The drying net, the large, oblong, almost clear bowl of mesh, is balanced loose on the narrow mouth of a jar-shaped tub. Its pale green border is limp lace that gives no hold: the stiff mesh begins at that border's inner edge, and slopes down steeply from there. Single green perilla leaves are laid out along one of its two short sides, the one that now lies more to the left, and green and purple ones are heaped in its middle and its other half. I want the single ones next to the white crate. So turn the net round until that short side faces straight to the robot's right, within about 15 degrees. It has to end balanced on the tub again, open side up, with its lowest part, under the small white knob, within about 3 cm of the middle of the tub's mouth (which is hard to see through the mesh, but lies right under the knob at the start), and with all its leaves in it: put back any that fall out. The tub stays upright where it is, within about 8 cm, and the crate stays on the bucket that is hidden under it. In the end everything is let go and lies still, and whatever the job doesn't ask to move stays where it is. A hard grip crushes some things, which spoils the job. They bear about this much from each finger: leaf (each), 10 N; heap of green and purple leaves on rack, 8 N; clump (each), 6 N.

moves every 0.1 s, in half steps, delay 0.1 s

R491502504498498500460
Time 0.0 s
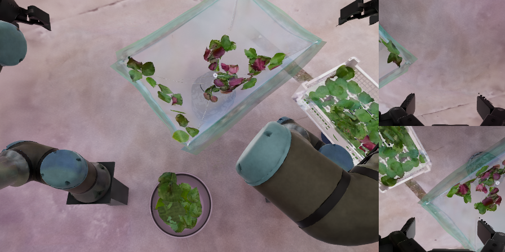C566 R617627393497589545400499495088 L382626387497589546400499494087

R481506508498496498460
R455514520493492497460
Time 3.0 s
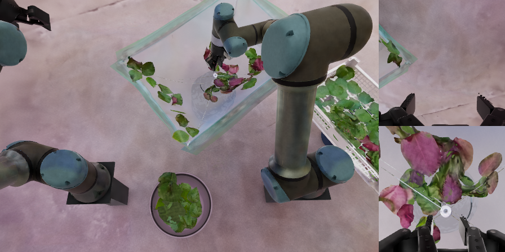C566 R528730434500600500423500436041 L382626387497589546400499494087

hold
hold
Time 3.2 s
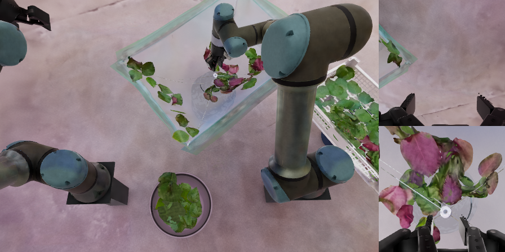C566 R528730434500600500423500436041 L382626387497589546400499494087

hold
R498508500
R500514500
R500528498
R502536498
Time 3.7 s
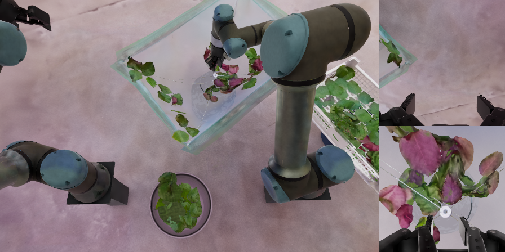C566 R527731434500600501423500436041 L382626387497589546400499494087

R500542498
R500542498
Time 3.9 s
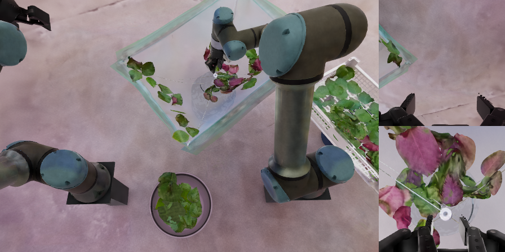C566 R527735434500600501423500436041 L382626387497589546400499494087

R500542498
R502544498
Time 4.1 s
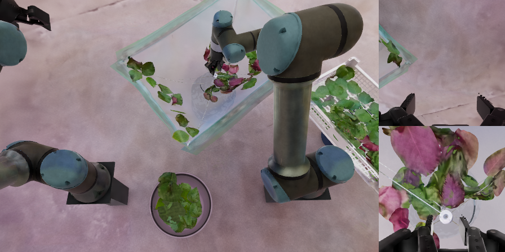C566 R527738434500600501423500436041 L382626387497589546400499494087

R500540498
R500536500
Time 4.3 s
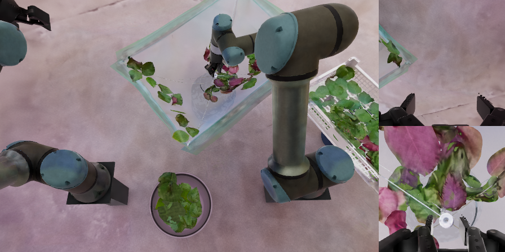C566 R527742433500600501423500436041 L382626387497589546400499494087

R500524500
R502516500
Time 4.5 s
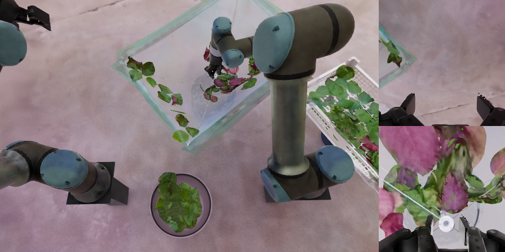C566 R527745433500600500423500436041 L382626387497589546400499494087

R502508500
R502504500
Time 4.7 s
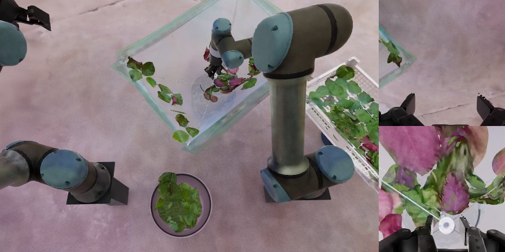C566 R527746433500600500423500436041 L382626387497589546400499494087

hold
hold
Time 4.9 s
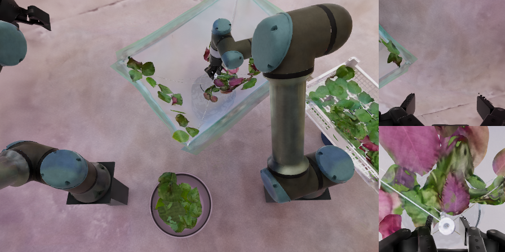C566 R527746433500600500423500436041 L382626387497589546400499494087

hold
R500502500498500498460
R500502500498500500460
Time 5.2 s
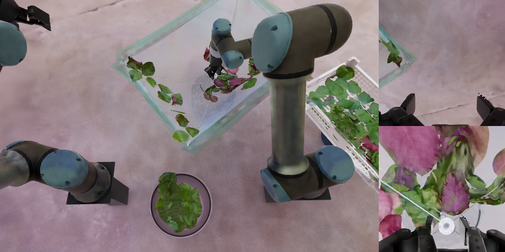C566 R527746433500600500423500436040 L382626387497589546400499494087

R500500500500500500461
R500500500500500500478
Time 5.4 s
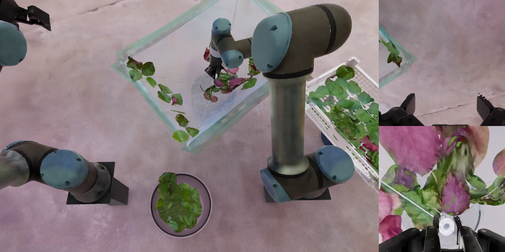C566 R527746433500600500423500436021 L382626387497589546400499494087

R500498500500500500481
R500500500500500498481
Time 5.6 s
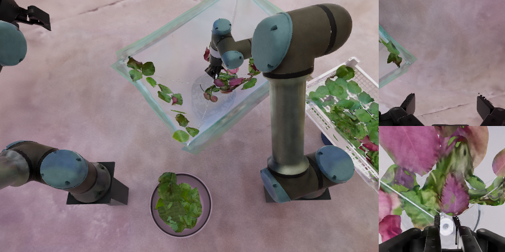C566 R527746433500600500423500436020 L382626387497589546400499494087

R500500500500500500481
hold
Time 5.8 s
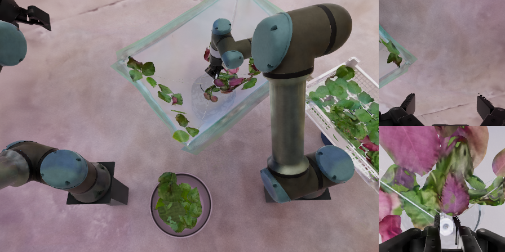C566 R527746433500600500423500436020 L382626387497589546400499494087

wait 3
R500488500
R500478500
R498468502
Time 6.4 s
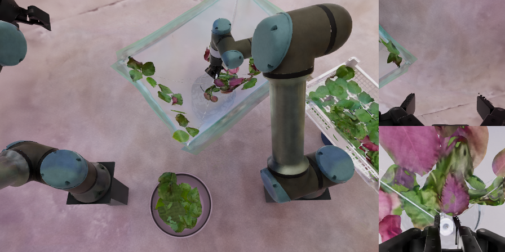C566 R528746433500600499423500436020 L382626387497589546400499494087

R498466502
R498476502
